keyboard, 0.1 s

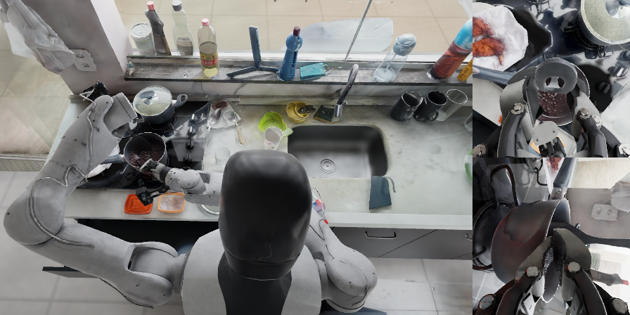R -355 953 514, -84 29 46, -22 -95 21, 0. L -410 801 618, -31 79 53, 81 -8 59, 28. Camera 1103, -1 87 50, 100 1 0

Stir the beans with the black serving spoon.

L> d10 s20 q5 l1 x15
